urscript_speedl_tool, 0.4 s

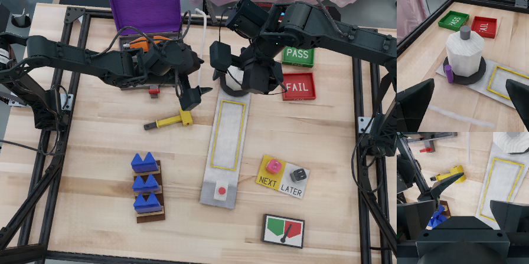R 82 768 341, -46 87 -17, 89 46 -7, 79. L 19 848 389, 79 57 23, 28 0 -96, 79. Camera 964, 0 97 26, 100 0 0

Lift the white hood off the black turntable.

speedl(in_tool([0.065, 0.033, 0.015, -0.11, 0.20, 1.10]), a=5) # right
rq_move(0) # right
speedl(in_tool([0.000, 0.000, 0.000, 0.00, 0.00, 0.00]), a=5) # left
rq_move(0) # left
